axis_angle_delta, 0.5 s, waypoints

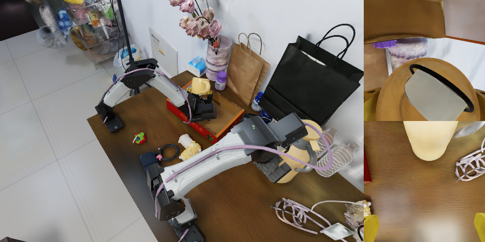R 275 -359 308, 45 1 -89, -3 -100 -2, 94. L 425 110 111, 74 67 -9, -67 74 -1, 82. Camera -99 -452 909, 35 47 -81, 80 -59 0

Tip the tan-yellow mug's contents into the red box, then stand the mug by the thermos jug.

right position: 0.0 0.0 0.0
left position: 0.0 0.0 0.9; rotation: 0.45 -0.83 0.32 2.1; gripper: 6.8
